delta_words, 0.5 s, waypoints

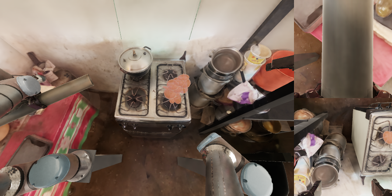R 463 338 275, 0 88 48, -100 -1 3, 87. L -631 630 281, 0 100 0, -48 0 88, 80. Camera 861, -2 90 43, 100 2 0

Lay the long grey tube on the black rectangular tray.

L left 135 down 10 near 141 ccw 24 close 40
